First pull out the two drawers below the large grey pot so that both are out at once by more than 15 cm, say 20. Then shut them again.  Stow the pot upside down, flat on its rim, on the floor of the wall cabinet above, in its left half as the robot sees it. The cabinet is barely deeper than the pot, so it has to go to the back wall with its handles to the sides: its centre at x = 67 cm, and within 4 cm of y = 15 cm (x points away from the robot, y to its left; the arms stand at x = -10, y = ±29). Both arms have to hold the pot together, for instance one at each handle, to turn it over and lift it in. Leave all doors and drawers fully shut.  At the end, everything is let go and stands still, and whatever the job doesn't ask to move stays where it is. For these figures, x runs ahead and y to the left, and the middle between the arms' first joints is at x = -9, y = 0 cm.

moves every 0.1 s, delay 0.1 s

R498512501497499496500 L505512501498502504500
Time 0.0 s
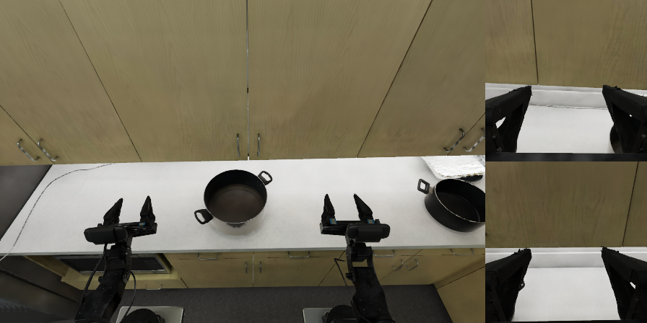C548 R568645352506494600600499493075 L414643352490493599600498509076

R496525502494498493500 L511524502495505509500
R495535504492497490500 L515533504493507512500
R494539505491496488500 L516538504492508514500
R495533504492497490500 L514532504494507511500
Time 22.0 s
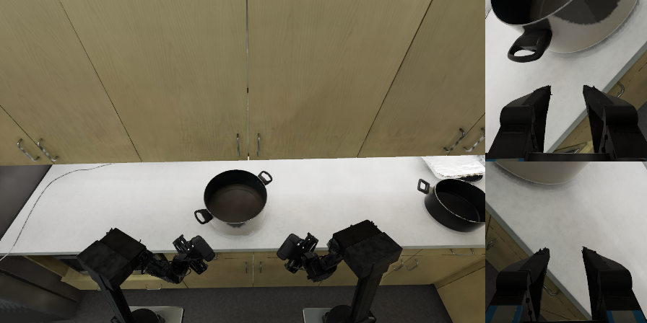C548 R539723354479557579566449555035 L452722354521557579566551445034

R491445520508503518500 L523446520508498481500
R489446526507502518500 L525446529507499481500
R488445533508501518500 L525445535507500482500
R486445536508499517500 L523446538507501482500
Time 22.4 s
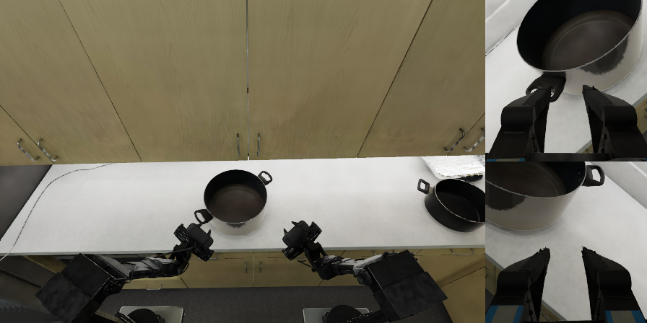C548 R536705361470545584579462549034 L460704360531544584578539451033

R486444538508498517500 L522445540508501482500
R486443539508499517500 L523444541508501483500
R485442539509499517500 L523444541508501483500
R485441540509499517500 L523442540508502482500
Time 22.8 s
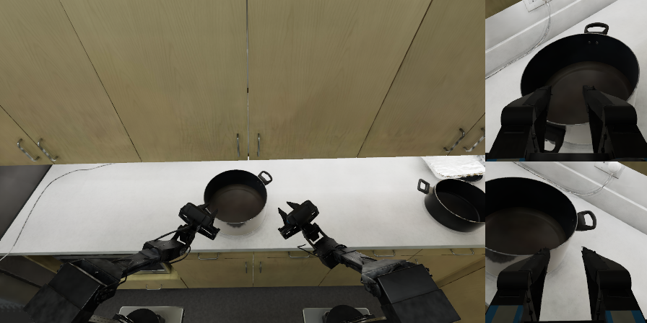C548 R531690371462534586584475548034 L466689371539532586584525453033

R486441539509499518500 L522442541508502483500
R486444540508499517500 L521447541508501484500
R485447540508499516500 L522450541508501485500
R484458538506499513500 L522458540507501488500
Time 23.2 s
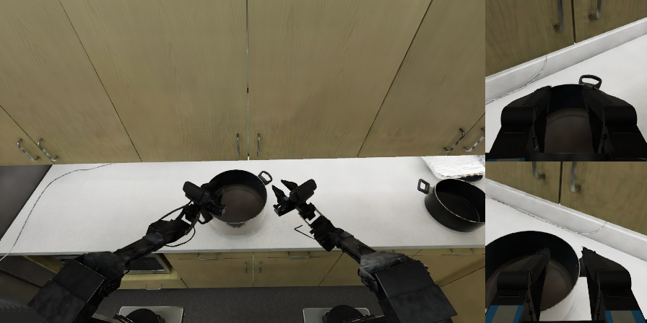C548 R525671386454516588588492547034 L475669385546515587587508452033

R484468534505499509500 L519469537505500491500
R485475528504499507500 L516477531504500494500
R485481524503499505500 L515483527503500496500
R486486521502500503500 L513487523502500498500
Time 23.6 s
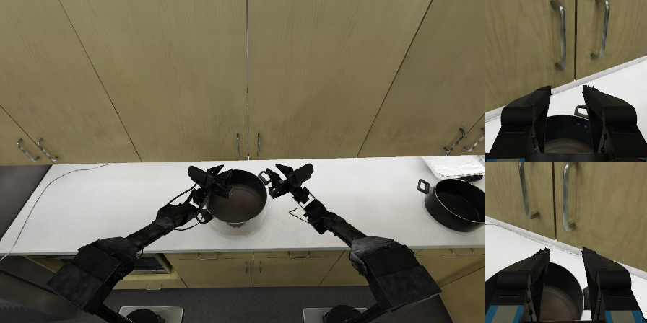C548 R521663397453508588588498548034 L481661397548507588588501452033

R488489518502500502500 L511490519
R489489514502500502500 L510489516
R492489512502500502500 L511489513503501498500
R494488507503500502500 L508489508503501498500
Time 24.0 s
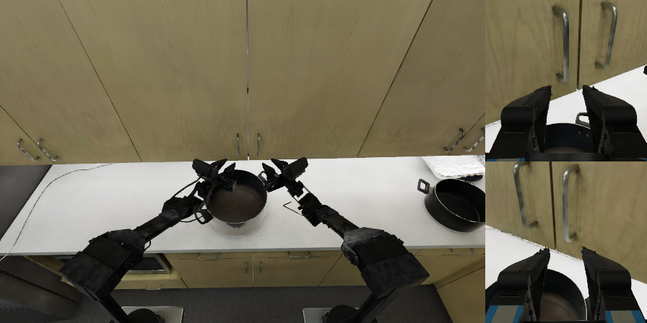C548 R518663403453508588588500548034 L483661403547506588588501453033

R495488507 L508489507503501499500
R494487507 L508489508
R492487508 L509490509
R493488508 L509490508
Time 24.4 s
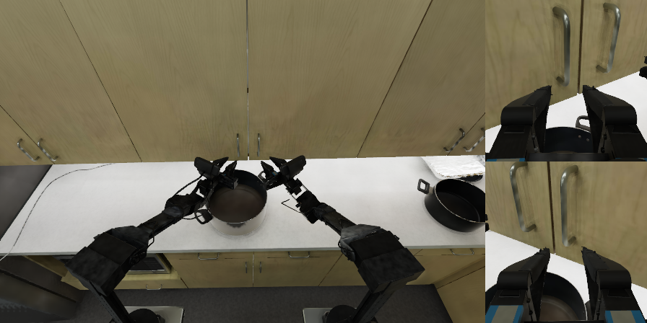C548 R517663405453507588588500547034 L484661405547506588588500453033

R494488507 L508489507
R496488504 L507489504
R497488503 L506490503
R497488501 L505489502
